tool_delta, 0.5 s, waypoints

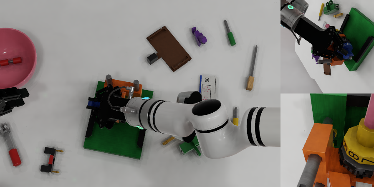R -99 948 276, -66 69 31, -20 24 -95, 13. L -238 884 269, 73 53 43, -45 85 -27, 29. Camera 1035, 0 95 30, 100 0 0

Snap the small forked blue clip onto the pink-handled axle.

R498502497500500500513 L500500500500500500498
